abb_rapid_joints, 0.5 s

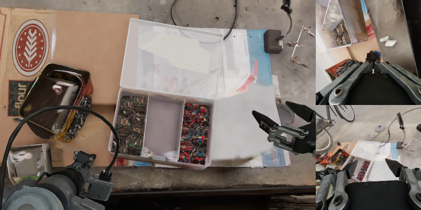R joints -65 20 6 108 79 -17 2, 503 -262 225, 70 41 -59, 32 -91 -26, 83. L joints 59 -65 6 -94 68 11 50, 453 85 11, 49 -22 -84, -77 34 -54, 0. Camera 292 2 849, 33 -8 -94, -1 -100 8
T_ROB_R: MoveAbsJ [-65.3,19.9,5.6,108.3,78.9,-17.1,1.9], vmax, fine, tool0;
T_ROB_R: g_MoveTo 83.2;
T_ROB_L: MoveAbsJ [59.1,-65.4,5.9,-94.3,67.8,11.0,50.1], vmax, fine, tool0;
T_ROB_L: g_MoveTo 0.0;

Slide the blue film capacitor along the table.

T_ROB_R: g_MoveTo 82.1;
T_ROB_L: MoveAbsJ [60.9,-66.1,4.8,-96.8,68.0,16.8,54.5], vmax, fine, tool0;
